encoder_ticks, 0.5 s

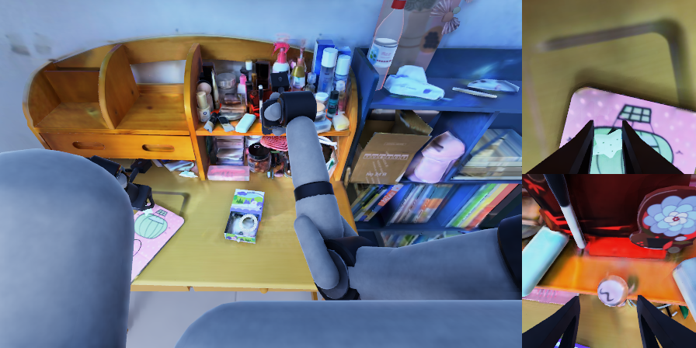R joints -4 -30 -15 -98 -24 66 3, 666 17 261, 76 9 -64, 13 -99 0, 47. L joints -16 37 -5 -72 7 50 -41, 548 403 48, 34 -17 -92, -26 -96 8, 23. Torso joints 702. Base. Camera 63 62 670, 70 0 -71, 0 -100 0
2003,1705,1878,931,1776,2799,2082,47,1861,2464,1994,1227,2131,2621,1587,23,702,0,0,2048

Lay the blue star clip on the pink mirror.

2003,1705,1878,931,1776,2799,2082,48,1834,2425,1993,1317,2092,2570,1568,34,702,0,0,2048
